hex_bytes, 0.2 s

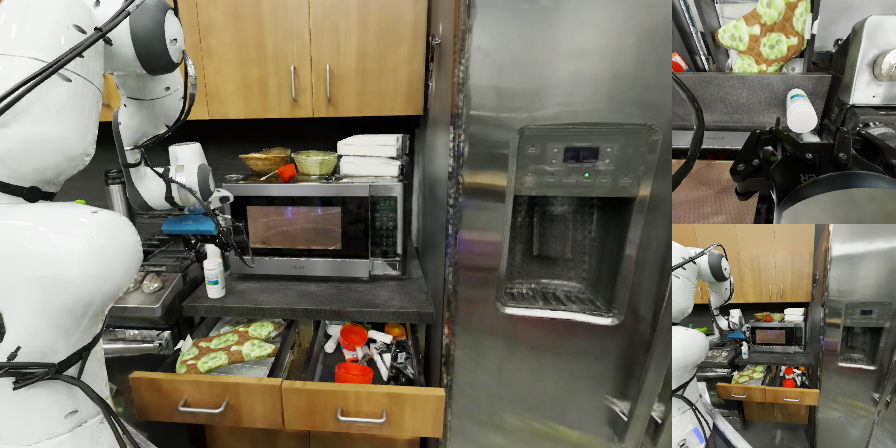R -363 390 1004, 2 98 21, -100 0 10, 76. Camera 498, -1 27 96, 100 2 0

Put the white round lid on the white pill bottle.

80A7FE7B68008008001F4
